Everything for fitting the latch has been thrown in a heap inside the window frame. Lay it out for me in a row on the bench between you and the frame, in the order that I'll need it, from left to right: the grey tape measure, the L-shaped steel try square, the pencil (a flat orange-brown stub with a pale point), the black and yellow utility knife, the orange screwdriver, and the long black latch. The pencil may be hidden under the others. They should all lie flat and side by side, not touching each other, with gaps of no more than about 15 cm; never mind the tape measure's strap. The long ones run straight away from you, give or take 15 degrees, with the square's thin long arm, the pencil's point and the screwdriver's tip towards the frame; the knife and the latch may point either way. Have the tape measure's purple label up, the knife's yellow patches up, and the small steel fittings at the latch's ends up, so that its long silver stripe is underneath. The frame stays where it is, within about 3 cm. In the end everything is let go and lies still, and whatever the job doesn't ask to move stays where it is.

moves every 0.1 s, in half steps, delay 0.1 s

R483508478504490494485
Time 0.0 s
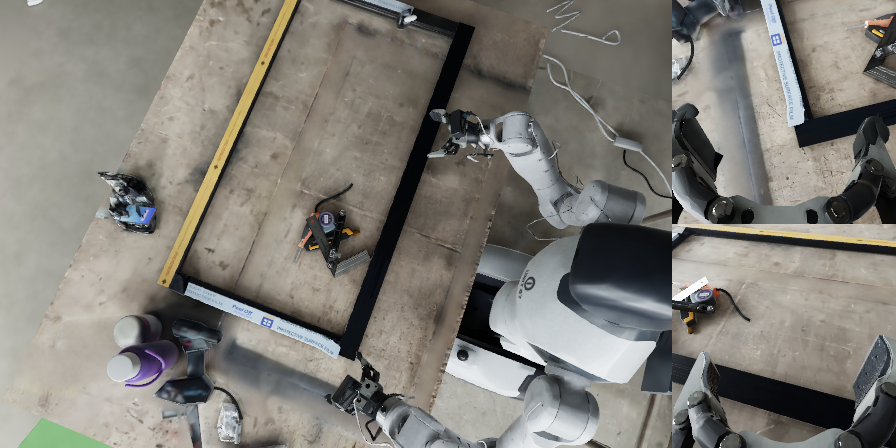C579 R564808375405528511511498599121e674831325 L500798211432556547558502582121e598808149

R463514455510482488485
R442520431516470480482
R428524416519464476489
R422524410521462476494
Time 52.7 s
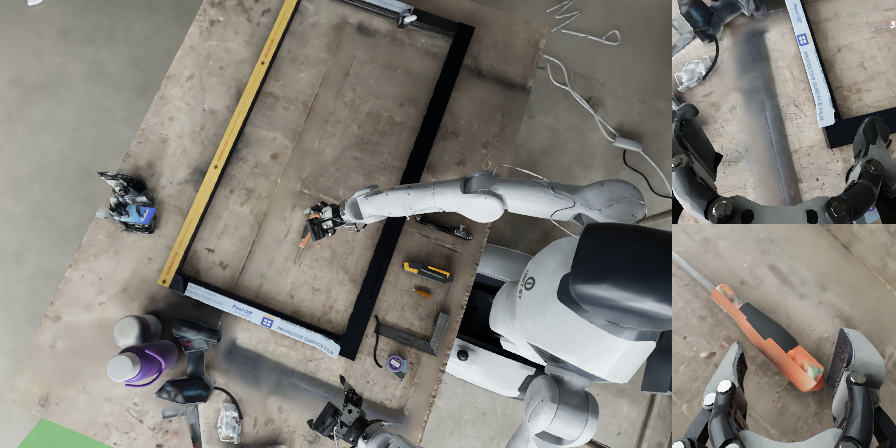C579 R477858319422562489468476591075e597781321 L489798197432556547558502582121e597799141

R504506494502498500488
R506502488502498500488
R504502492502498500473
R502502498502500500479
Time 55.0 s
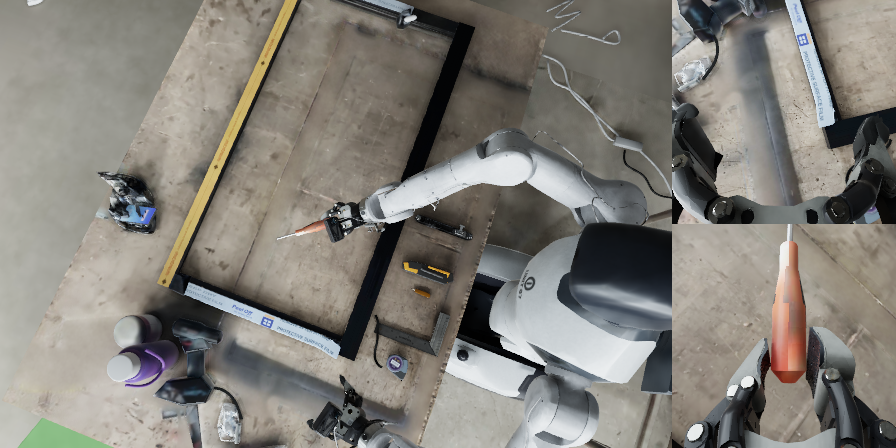C579 R491836315422562489467475591032e601747336 L489798197432556547558502582121e597799141

R498496498
R498496498
R498496498
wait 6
R532498495498506494490
R562494487496512488490
R597492478494518482490
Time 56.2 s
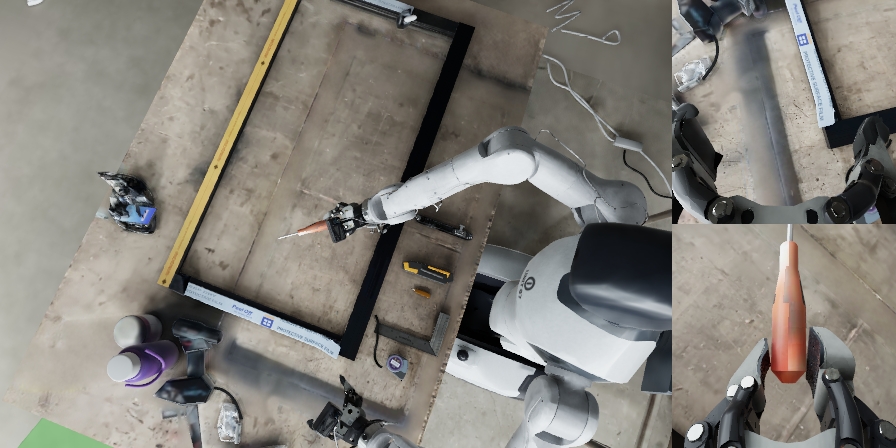C579 R497836314424565492471477593032e603743338 L489798197432556547558502582121e597799141

R615488475492522480490
R625488469490522480490e545460549
R625488471490522480490e547474553
R627490467489520478490
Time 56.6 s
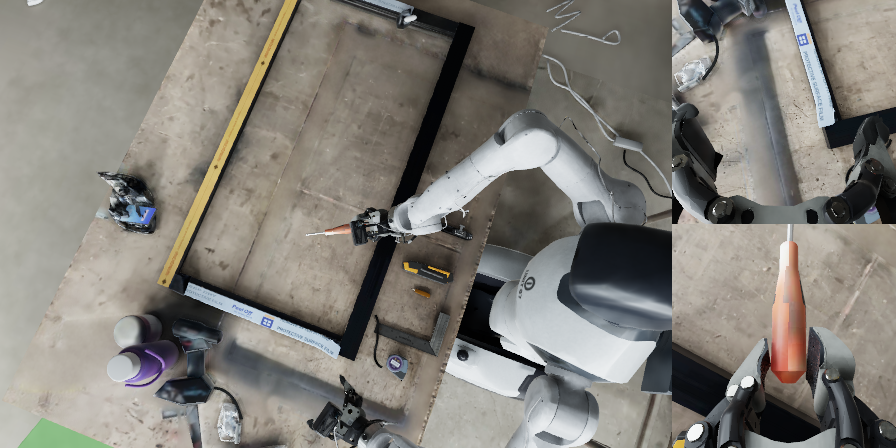C579 R521834310433574501485485598032e610734344 L489798197432556547558502582121e597799141

R625488467489520478490
R625486469490522480490
R625488469490522480490
R625488467490522480490
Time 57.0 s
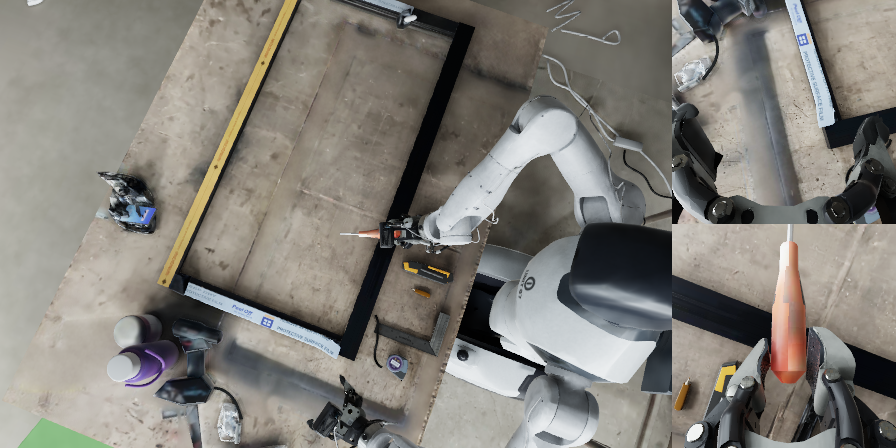C579 R547831305446584507501492600032e617730351 L489798197432556547558502582121e597799141

R625488471490522480490
R625488469490520480490
R627490467489522478490
R611494473492518482490e516460484
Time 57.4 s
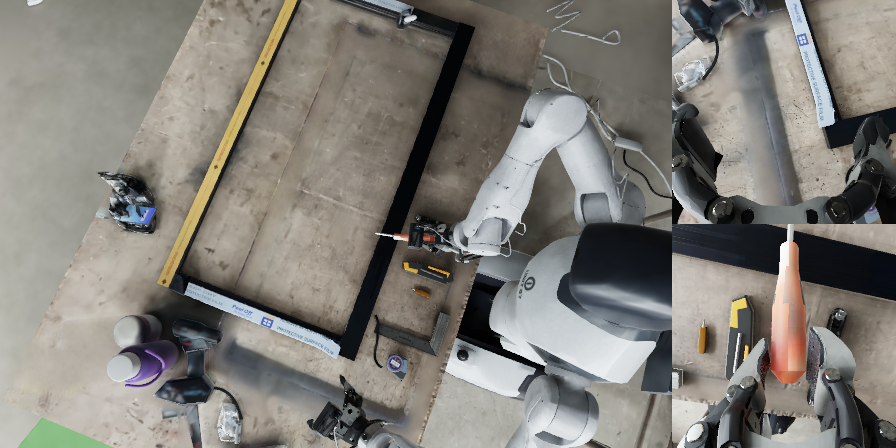C579 R573829299462592509518498598032e622729355 L489798197432556547558502582121e597799141

R594498480494516486490e510464482
R564524489496510490490
R538544495498506492490
R524560499500504494490e465500463
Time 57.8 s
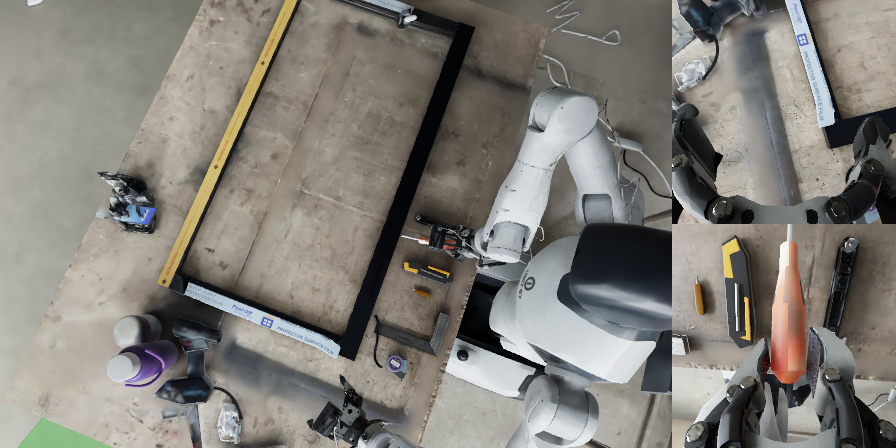C579 R585832296468594509526500596032e621725351 L489798197432556547558502582121e597799141

R516566498e461498455
R514560506502500496490
R520556500
R522554497e467510463
